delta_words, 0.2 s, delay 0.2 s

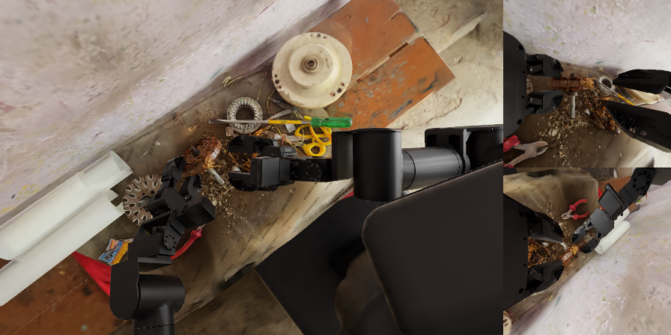R -47 814 38, -76 65 8, 0 -12 99, 45. L -161 886 25, 14 73 67, 54 51 -67, 27. Camera 957, 0 100 3, 100 0 0

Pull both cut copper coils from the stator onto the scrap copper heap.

R left 42 down 10 near 6 tipaway 1 cw 4 tipleft 4 open 1 L right 0 tipaway 0 close 27
